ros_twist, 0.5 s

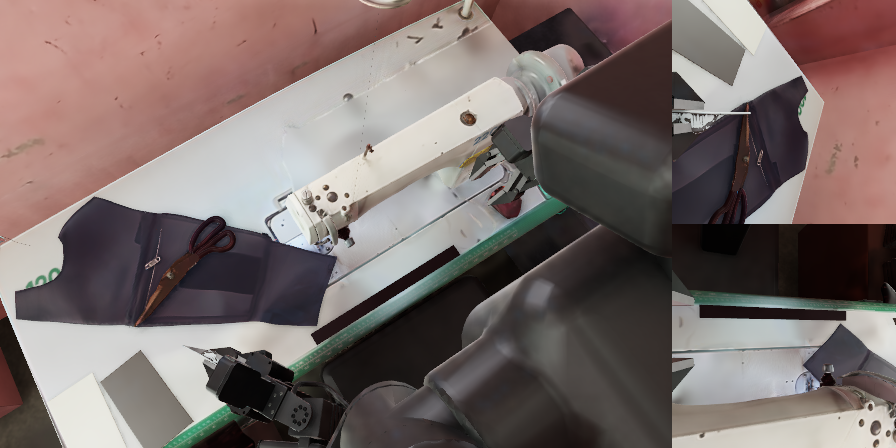R 197 -109 232, 1 47 -88, 100 -2 0, 40. L 192 380 180, 70 45 -55, 53 -85 -2, 10. Camera 83 240 939, 25 -15 -96, -53 -85 0

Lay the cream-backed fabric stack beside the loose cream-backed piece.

right_twist: {linear: {x: 0.000, y: 0.000, z: 0.000}, angular: {x: 0.00, y: 0.00, z: 0.00}}
right_gripper: {position: 0.040}
left_twist: {linear: {x: -0.058, y: 0.074, z: -0.010}, angular: {x: 0.00, y: -0.01, z: 1.25}}
left_gripper: {position: 0.000}
